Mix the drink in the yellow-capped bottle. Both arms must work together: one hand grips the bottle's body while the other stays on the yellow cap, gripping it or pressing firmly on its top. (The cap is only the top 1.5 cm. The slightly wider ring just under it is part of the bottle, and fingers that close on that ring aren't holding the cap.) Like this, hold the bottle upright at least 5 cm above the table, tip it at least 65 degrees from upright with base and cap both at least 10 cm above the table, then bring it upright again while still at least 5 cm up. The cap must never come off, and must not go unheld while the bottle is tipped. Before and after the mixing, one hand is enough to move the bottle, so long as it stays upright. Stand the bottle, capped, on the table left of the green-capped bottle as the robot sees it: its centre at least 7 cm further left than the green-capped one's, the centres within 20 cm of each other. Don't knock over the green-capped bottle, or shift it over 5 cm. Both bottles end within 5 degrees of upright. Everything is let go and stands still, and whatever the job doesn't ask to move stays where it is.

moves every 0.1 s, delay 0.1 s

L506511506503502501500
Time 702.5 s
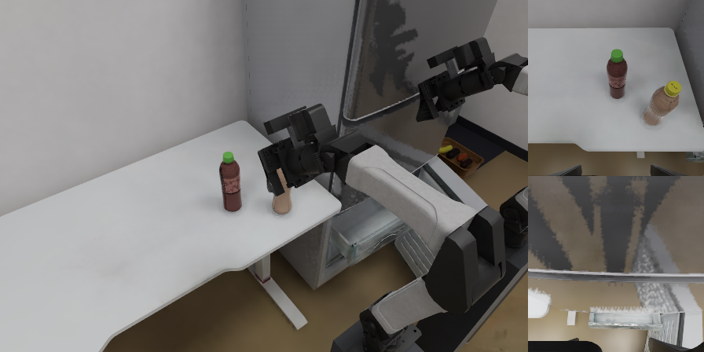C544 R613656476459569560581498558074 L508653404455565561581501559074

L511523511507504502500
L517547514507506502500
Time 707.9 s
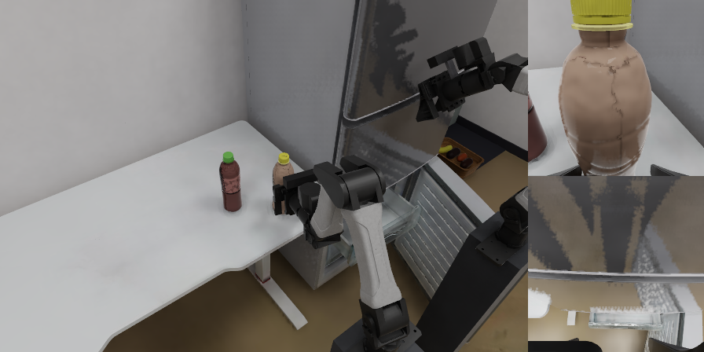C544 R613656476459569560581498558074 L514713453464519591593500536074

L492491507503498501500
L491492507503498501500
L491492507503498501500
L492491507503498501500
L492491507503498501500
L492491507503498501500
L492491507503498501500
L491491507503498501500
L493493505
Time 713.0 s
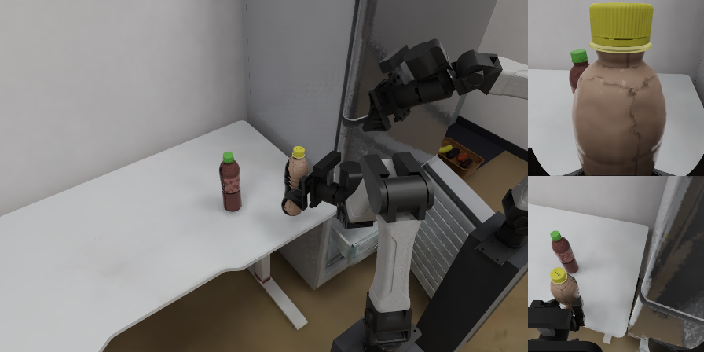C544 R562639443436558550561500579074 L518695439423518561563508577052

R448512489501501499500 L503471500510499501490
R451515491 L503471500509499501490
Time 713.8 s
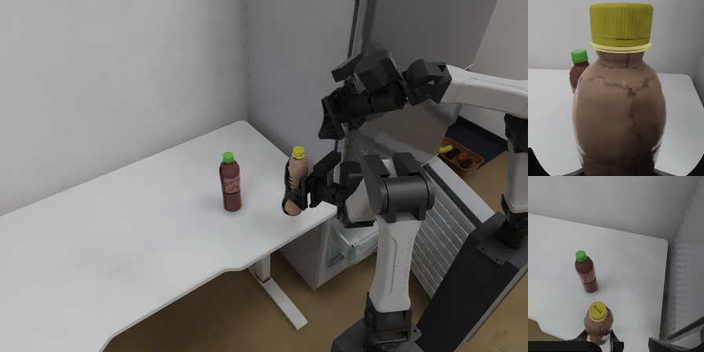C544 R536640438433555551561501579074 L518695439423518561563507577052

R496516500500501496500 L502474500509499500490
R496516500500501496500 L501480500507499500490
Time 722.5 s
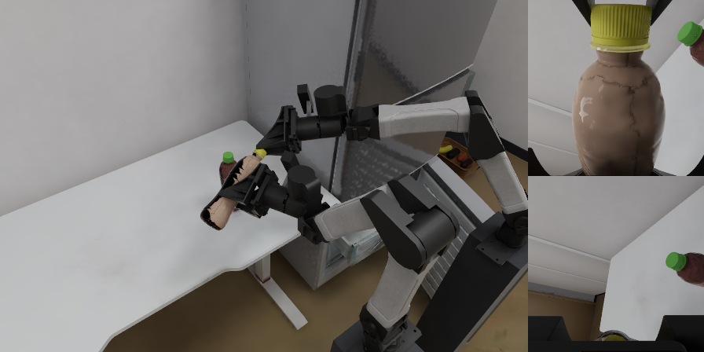C544 R494649429403522513525591534026 L474663404414506551525591532052

R493503507481501509490 L483474503483505513490
R496501508484501507490 L487477506487505510490
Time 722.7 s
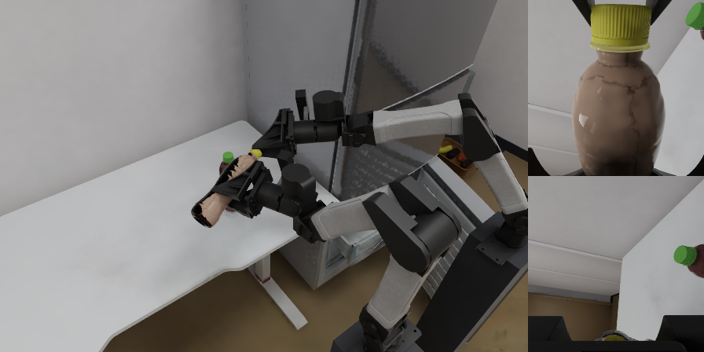C544 R491649429402515510517596523026 L470658402414505550518596520052

R500500509489501504490 L492483508492505507490
R502500509492501502490 L495487510495504505490
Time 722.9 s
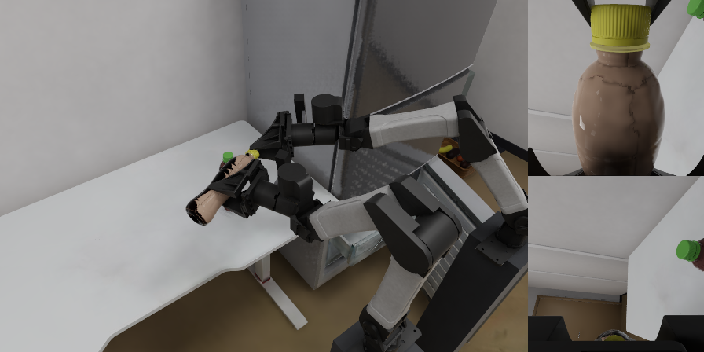C544 R490649429401514510515597518026 L468657401414505551515598515052

R505500510497501500490 L500495511500504502490
R507500510500501498490 L502500511503503499490
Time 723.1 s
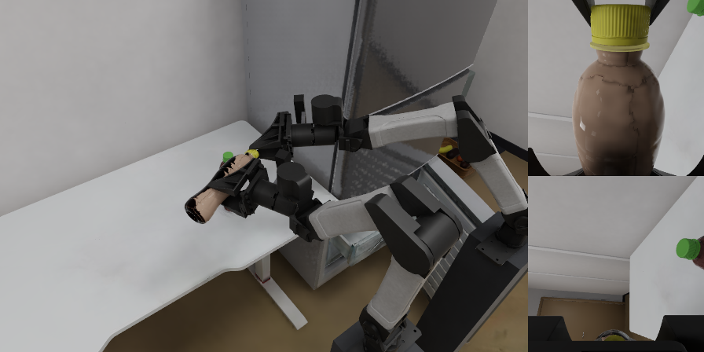C544 R490649429401514510515597517026 L468656402414505551514598514052

R512501511506501494490 L508510513509503494490
R516502512512501490490 L514519517514503490490
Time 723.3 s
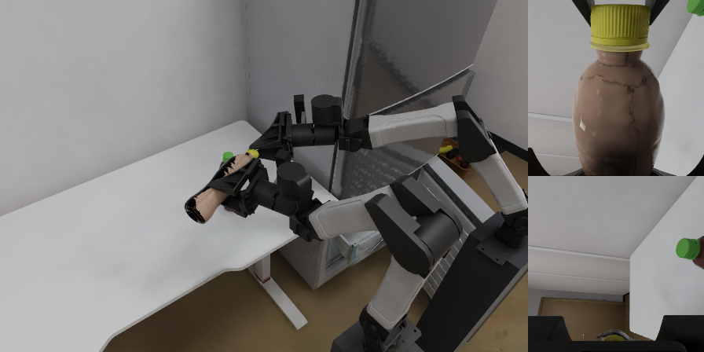C544 R490650429402514510516597517026 L469657402414506551515598514052

R521500513518501486490 L521527521521502486490
R522497512522500485490 L524530523525501484490
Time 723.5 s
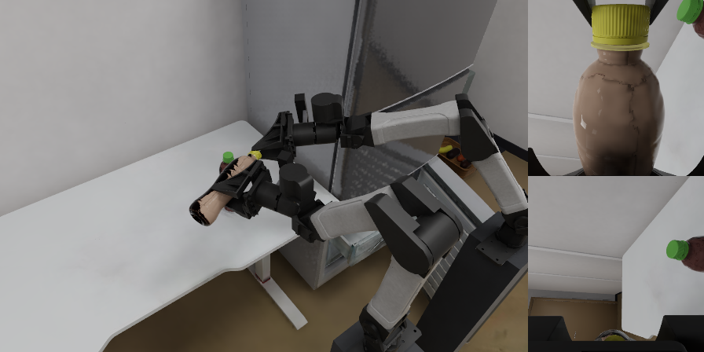C544 R492651430403521510522595520026 L471660403415508552520596517052

R523495510525500485490 L526530524527500483490
R522494509526499486490 L527529524527499482490
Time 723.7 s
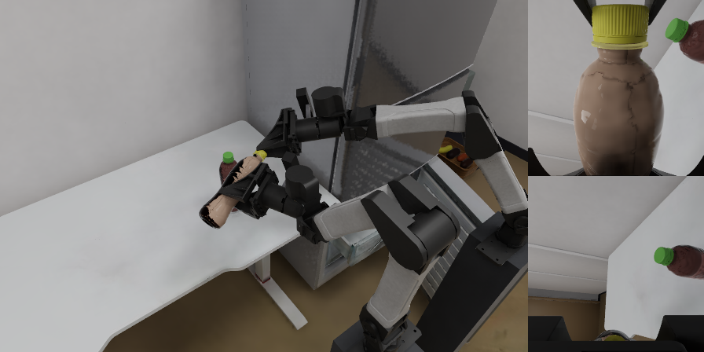C544 R496652432406531513533589531026 L477667407417509554529591529052

R522495509527499485490 L529528525528498481490
R522496507527498485490 L530528526528498481490
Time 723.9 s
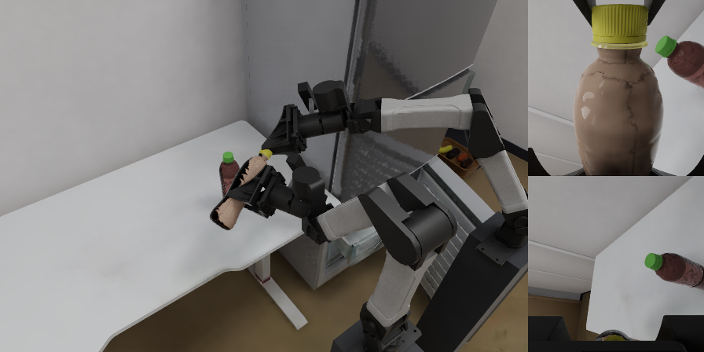C544 R499652434409537517541582540026 L481671410417511555537584539052

R522496506528498485490 L532527528528498481490
R521497505528498484490 L533525528528498481490
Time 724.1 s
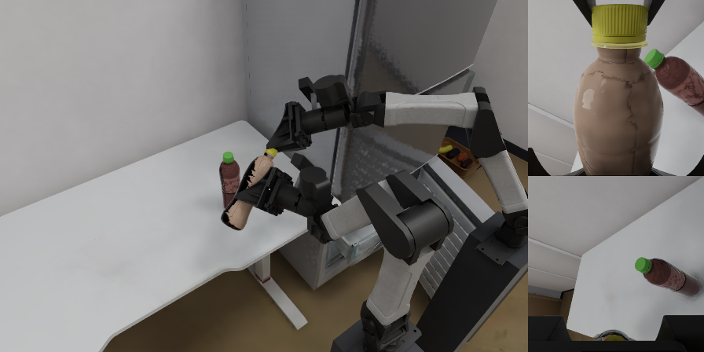C544 R502652435411542520546575547026 L485675413418511556542578546052

R521498504528498484490 L534523530528498480490
R521498503528497484490 L535521531528497480490
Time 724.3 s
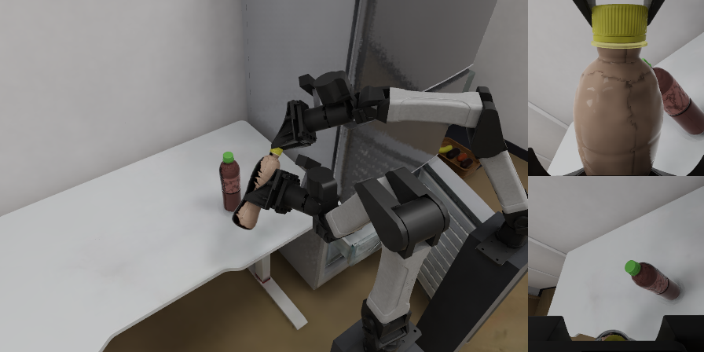C544 R505652436415547525552565556026 L491679417419512557549568555052

R521500503527497483490 L536519532528497480490
R521499503527497482490 L537516535528497480490
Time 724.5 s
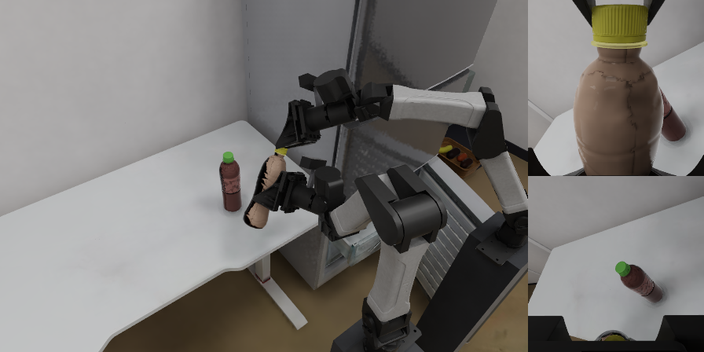C544 R508653437419551530557553563026 L497682421420513558554556562052

R519498502527496483490 L536512536528497480490
R517499504527496483490 L534509538528496481490
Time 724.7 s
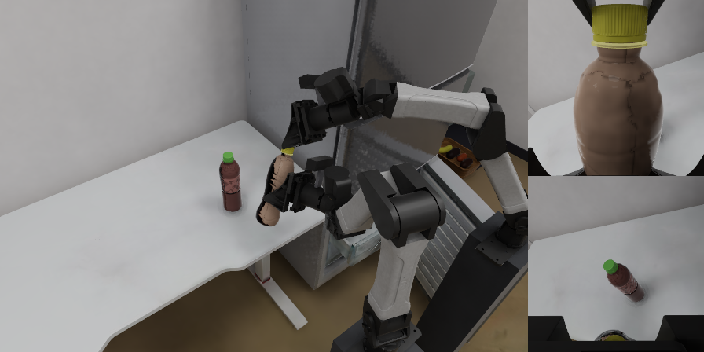C544 R512653438425555537562539568026 L504685425421514560559543568052

R516502504526496483490 L533507538527496481490
R516503504525496482490 L533506538526497481490
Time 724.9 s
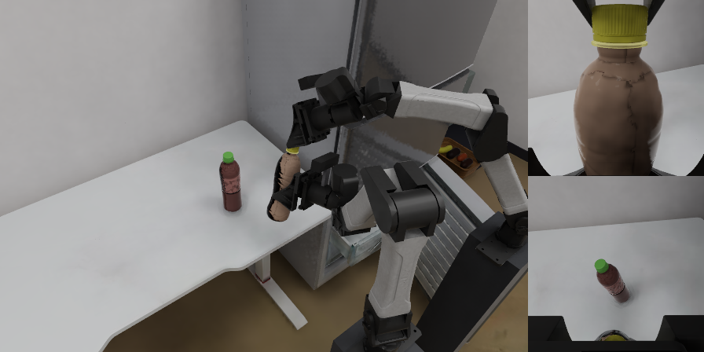C544 R516652439430556545564522573026 L511687431422513561563525574052

R511504502521496485490 L525504532522497484490
R507504502517496487490 L518502528518497486490
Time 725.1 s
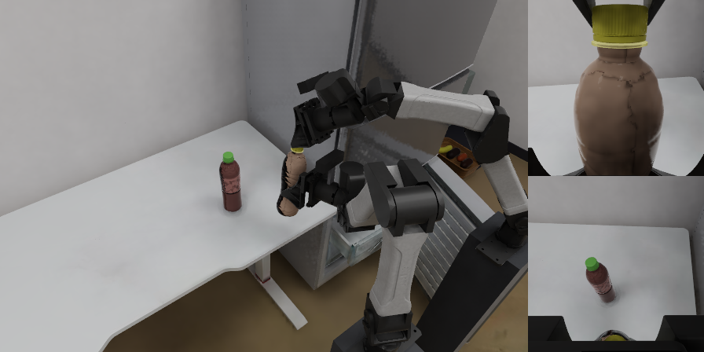C544 R518652439433556549565512575026 L515687434423513562564515576052

R503505501511496490490 L509501520513497491490
R501505500507496493490 L504501515509497494490
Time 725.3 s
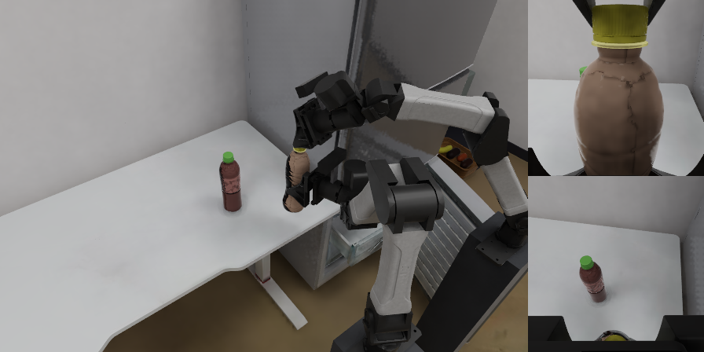C544 R519652439436556552565503576026 L518688437423513563564507577052

R500505500504496495490 L500501512506497496490
R500505500503497496490 L499500511505497497490
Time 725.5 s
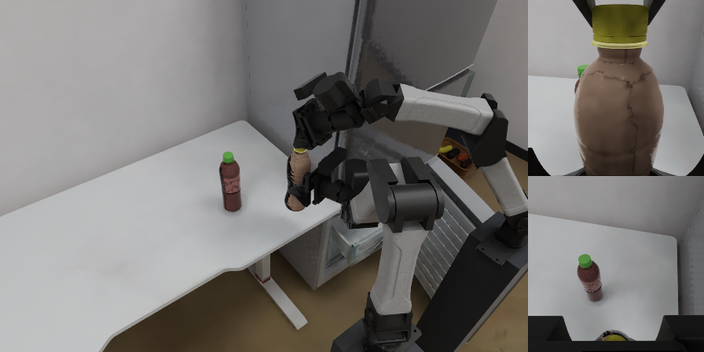C544 R519652439436556553564501577026 L519688437423513563564504577052

R500505500503497496490 L499500511505497497490
R501505500503497496490 L499501510504498498490
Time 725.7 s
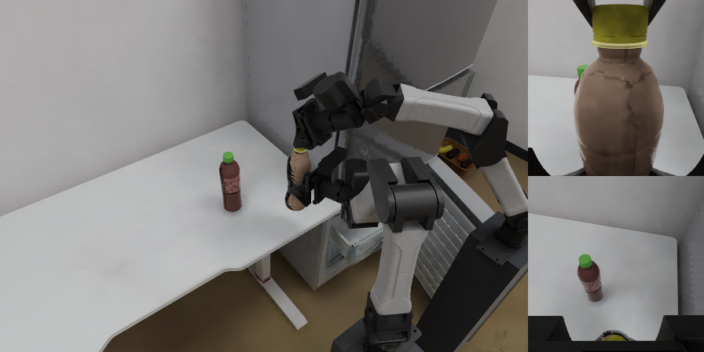C544 R519652439436556553564500577026 L519688438423513563564503577052

R501505500503497496490 L498501510504497498490
R501506500502498496490 L498501510504498498490
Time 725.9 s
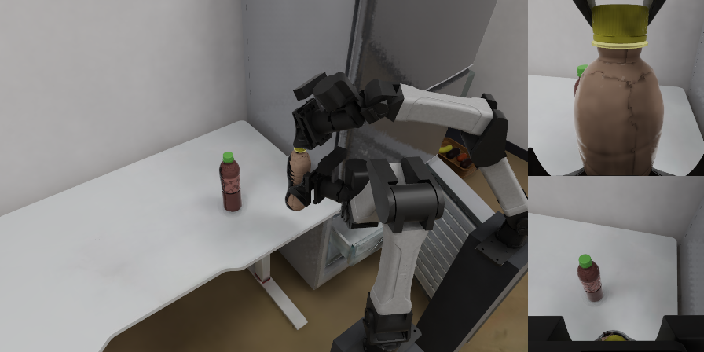C544 R519652439436556553564500577026 L519688438423513563564503577052

R501506500502498496490 L498501510504498498490
R500505500502498497490 L498501510504498498490
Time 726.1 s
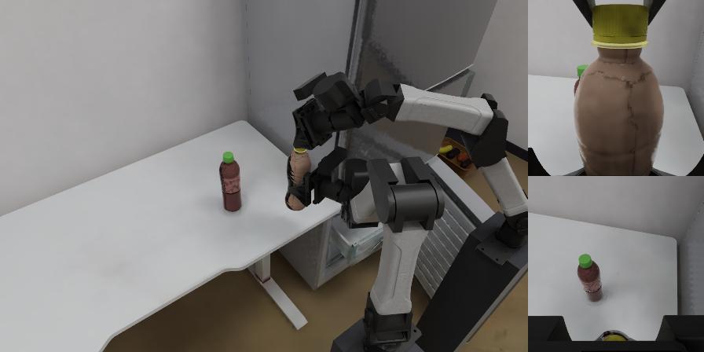C544 R519652439436556553564500577026 L519688438423513563564503577052

R500505500502498497490 L499501510504498498490
R500506500502498497490 L498501510504497498490
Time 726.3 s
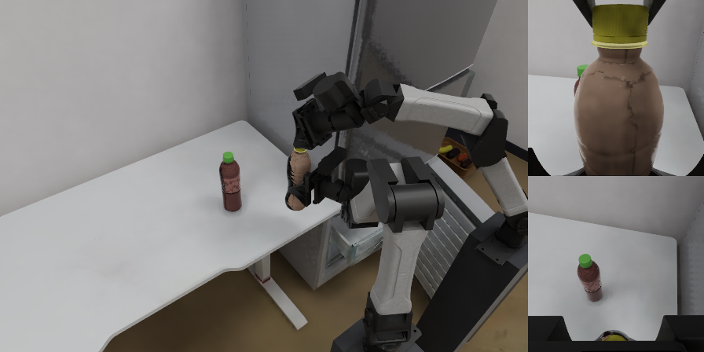C544 R519652439436556553564499577026 L519688438423513563564503577052

R500505500502498497490 L498501508503498498490
R500505499501498497490 L497500507503497499490
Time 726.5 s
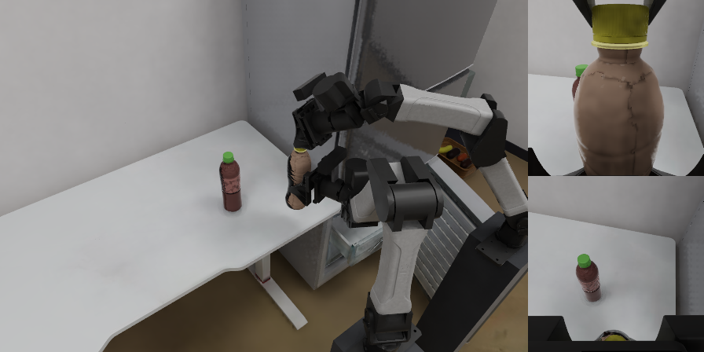C544 R519652440437556554564498577026 L520688439424513563564501577052

R500505498501498497490 L497500506502497499490
R500505498501498497490 L497500506502497499490
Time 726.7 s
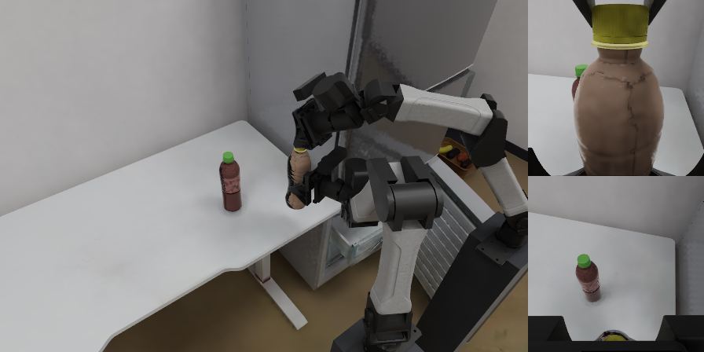C544 R519652440437556554564498577026 L520688439424513563564501577052

R500505498501498498490 L497500505502498499490
R500505498501498498490 L497500505502498499490
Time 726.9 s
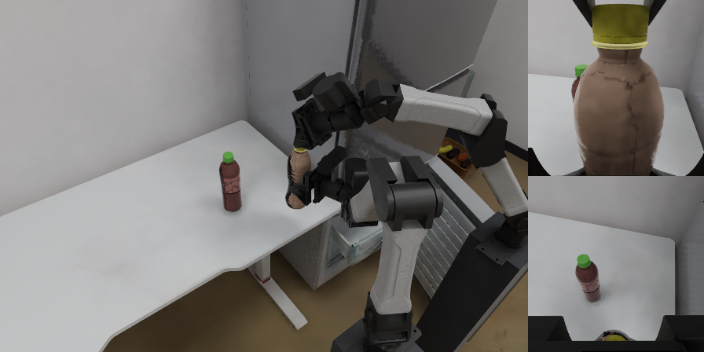C544 R519652440437556554564498577026 L520688439424513563564501577052

R500506498500498497490 L497501505502498499490
R500506498500498497490 L497501505502498499490
R500505498501498498490 L497501505502498499490
R500505498501498498490 L498501505502498499490
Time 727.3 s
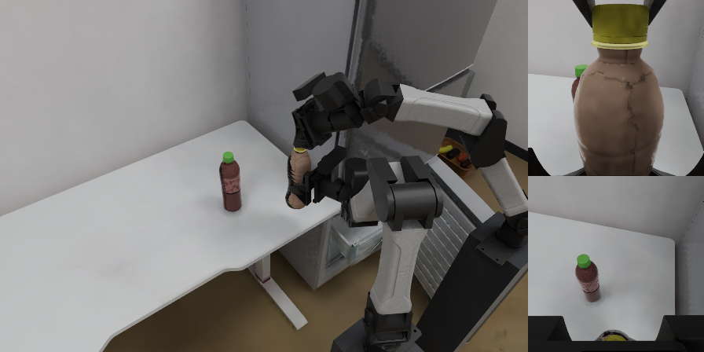C544 R519652440437556554564498577026 L520688439424513563564501577052

R500506498500498498490 L498501505502498499490
R501506498500498497490 L498501504
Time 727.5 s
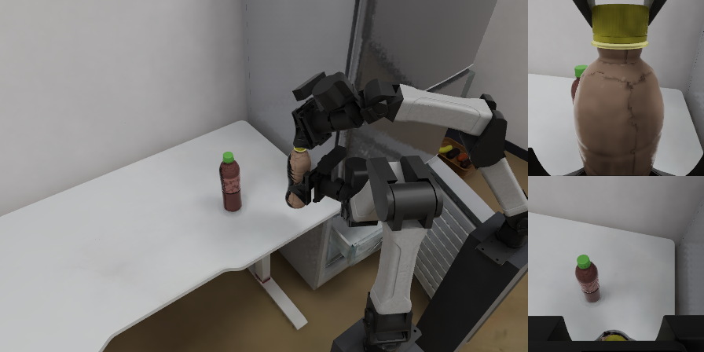C544 R519651440437555554564497577026 L520688439423513563564500577052

R501506497500498497490 L497501503
R500506497500498498490 L498501503
R500506497500498498490 L498501503
R501506497500498498490 L498501503
R501507497500498497490 L497501503
R501507497500498497490 L497501503
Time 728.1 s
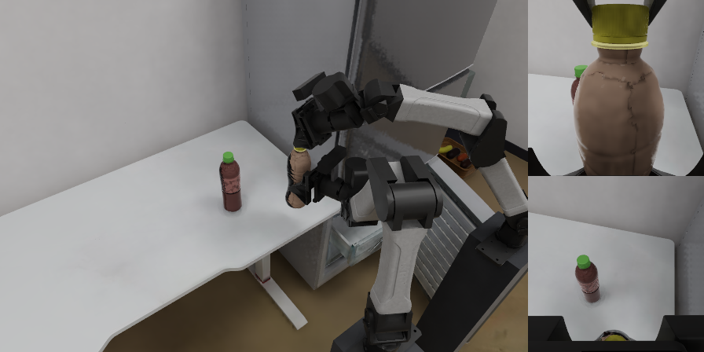C544 R519651440437555554564497577026 L520688440423513563564500577052

R501507497500498498490 L498502502
R501506497500498498490 L498502502
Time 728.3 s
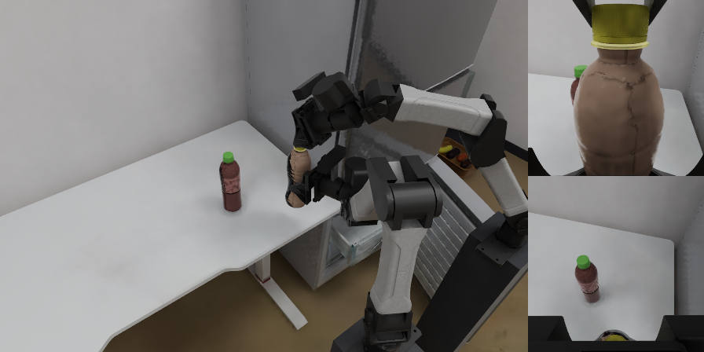C544 R519651440437555554564497577026 L520688440423513563563500577052

R501507497499498497490 L498502502
R501506497499498498490 L498501502
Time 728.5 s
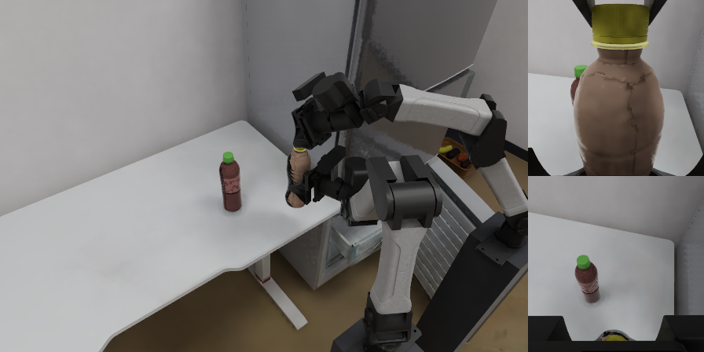C544 R519651440437555554563497577026 L519688440423513563563500577052

R501506497499498498490 L498501502
R501506497499498498490 L498501502
R501506497499498498490 L498501502
R501506497499498498490 L498501501
R501506497499498498490 L498501501
R501506497499498498490 L498501501
R501506497499498498540 L498501501
R501506498500498498540 L498501501
R501505498500499498540 L498500502
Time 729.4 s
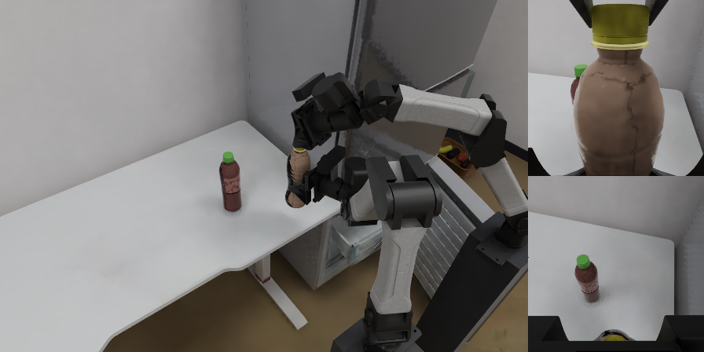C544 R519652440437556554563497578039 L519688440423513563563500578052

R501501500500499499524
R501498500
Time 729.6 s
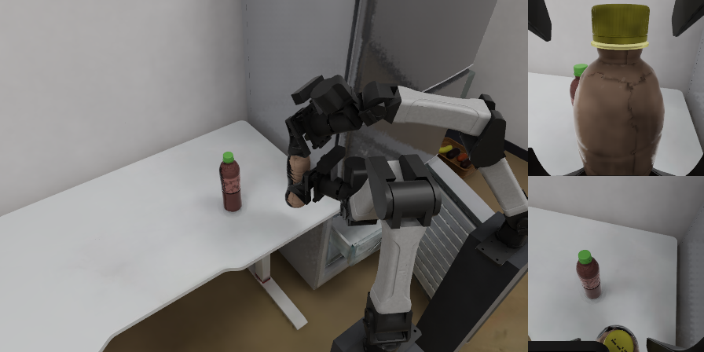C544 R519654439437557552562497578071 L519688440423513563563499578052

R501498501
R501497501
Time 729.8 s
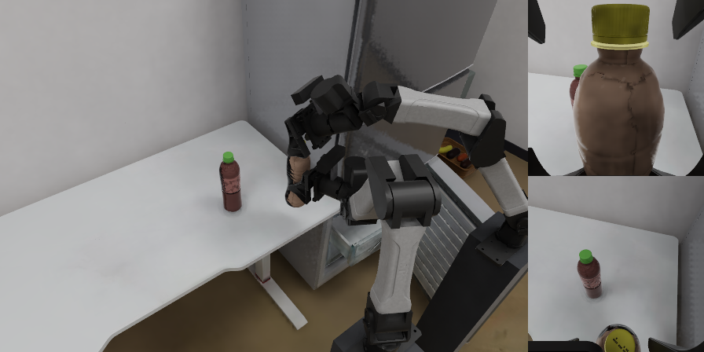C544 R519654439436557552562497579074 L519688441423513563563499578052

R501497502
R501497502
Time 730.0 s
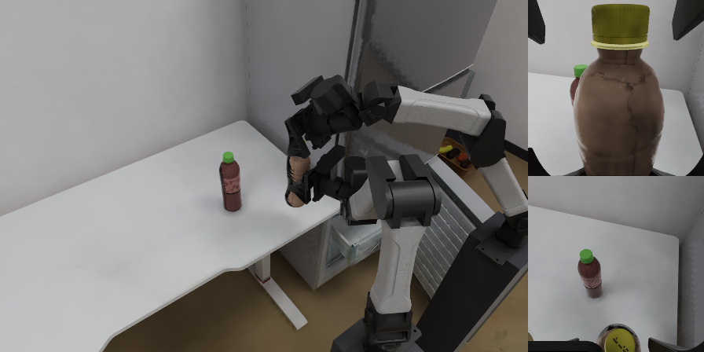C544 R519654439436557552562497579074 L519688440423513562563499578052

R508487498
R516479494
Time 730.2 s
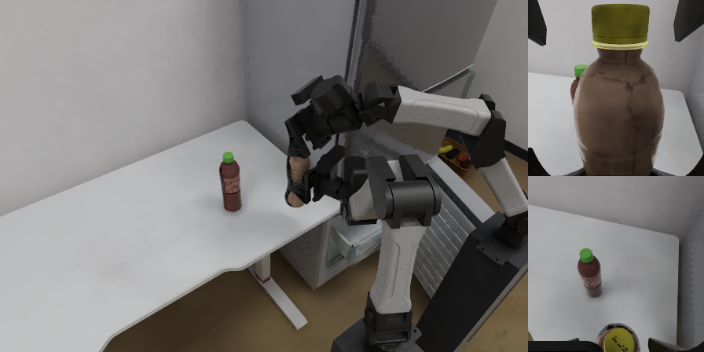C544 R519654439437558552561497579074 L519688440423513562563499578052

R529468490 L495504493498501500490
R539456487502501504500 L490507486496502500490
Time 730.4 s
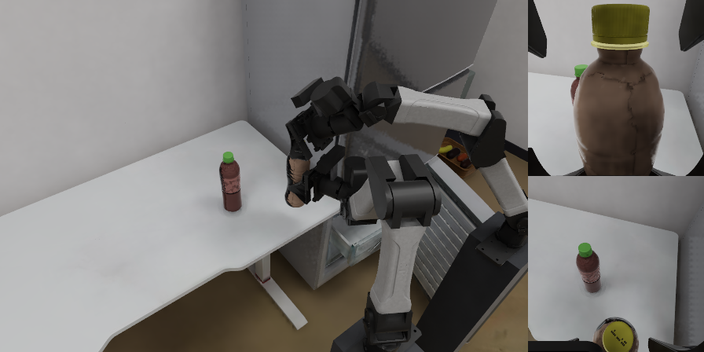C544 R521655437439560551561495579074 L519688440423513562562499578052

R548449488502502506500 L477508481496503500490
R553448490502503507500 L465508476497503500490
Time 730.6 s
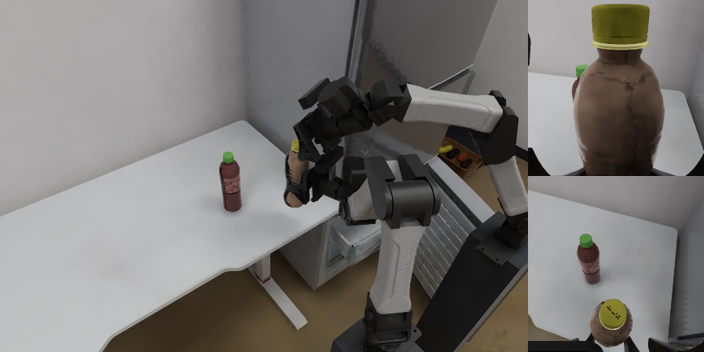C544 R529651434438561550559494581074 L516688439422513562562499578052

R548459495502504506500 L453513472495504500490
R542470498502504505500 L447517472494506500490
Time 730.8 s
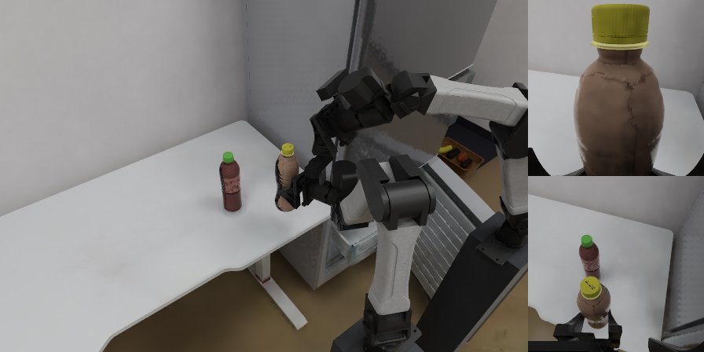C544 R535645432437560550559495581074 L509690436421513560561498580052

R531481500502504503500 L443514479495509501490
R523486501502503503500 L443512487496510501490
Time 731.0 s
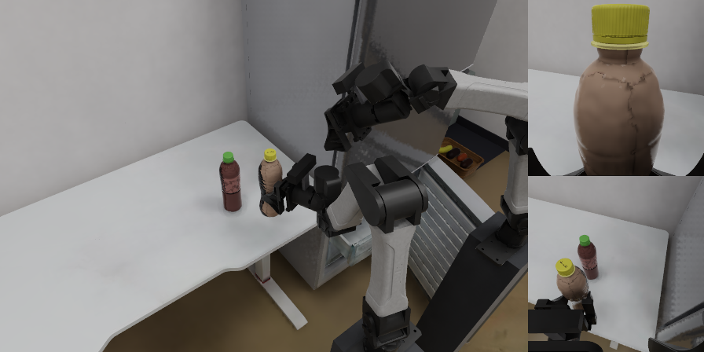C544 R541642431437559550559496580074 L497690432420513558559498581052

R515487503502503503500 L445518493495512500490
R510486504502503504500 L446515501497513501490
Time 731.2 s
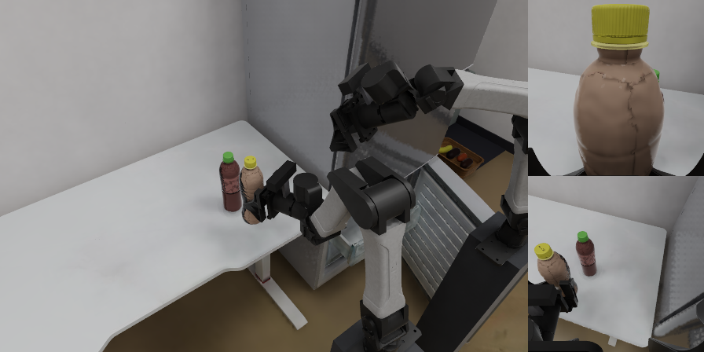C544 R543643430437560550559495580074 L485693427419514557558499582052

R507484504502503504500 L446514506499513502490
R507483504502503504500 L447517507500513502490
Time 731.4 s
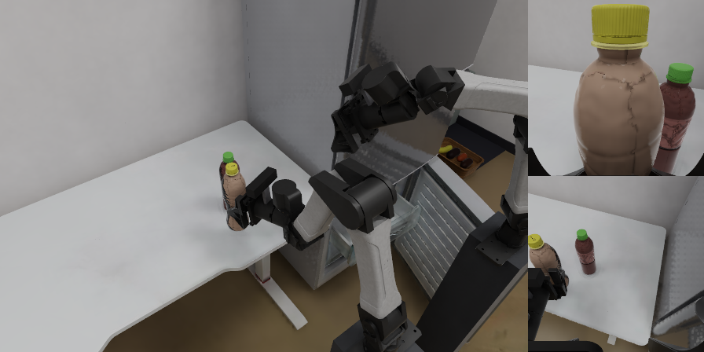C544 R544643430438560550559495580074 L474696425420516558559499581052

R507483504502503505500 L458524508499512502490
R507483504502503505500 L469530508499511502490
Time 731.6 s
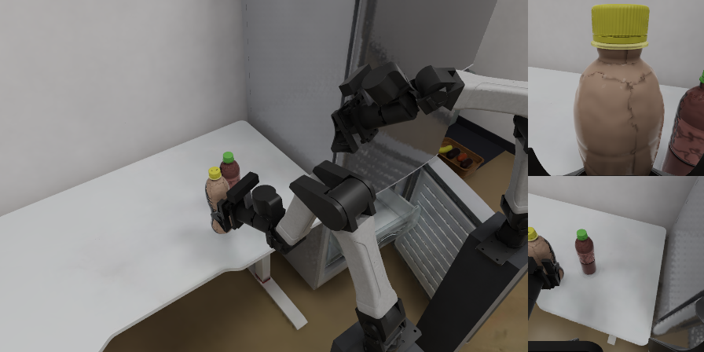C544 R544643430438560550559495580074 L464700425421515560560499580052

R507483504502503504500 L484529509498510501490
R507483504502503505500 L493527509498509501490
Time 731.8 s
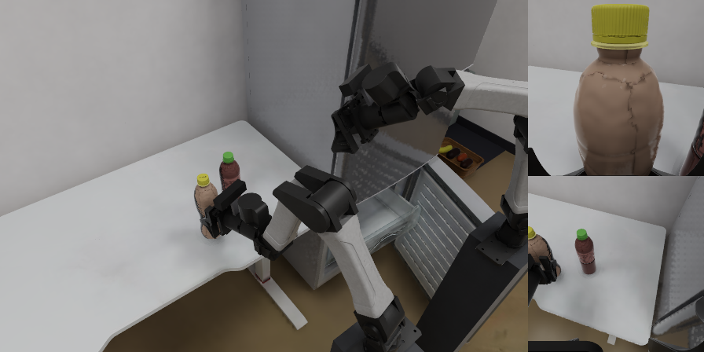C544 R544643430438560550559495580074 L457705425422515561561499579052

R506482504502503505500 L498519508499508502490
R507483504502503505500 L498514507500507502490
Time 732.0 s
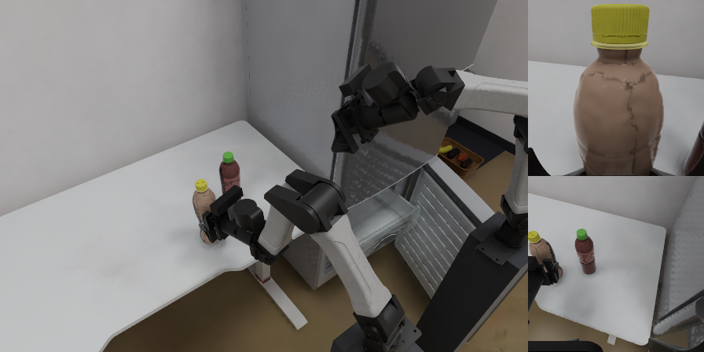C544 R544643430438560550559495580074 L456710426424516563563499577052

R507482504502503505500 L500516503499505501490
R507482504502503504500 L503519500497505499490
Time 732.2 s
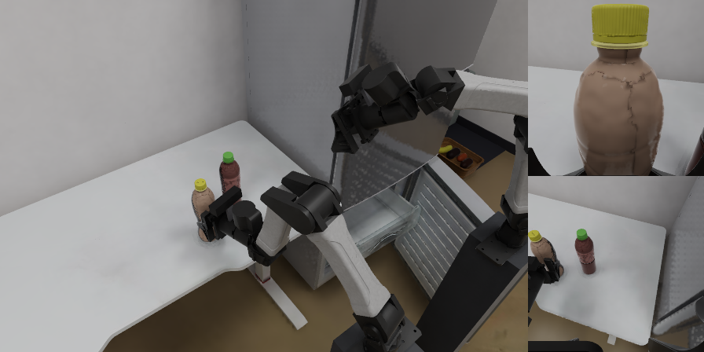C544 R544643430438560550559495580074 L455710427424512564565499576052

R507482504502503504500 L506511500497504499490
R506482504502503505500 L508504500497503498490
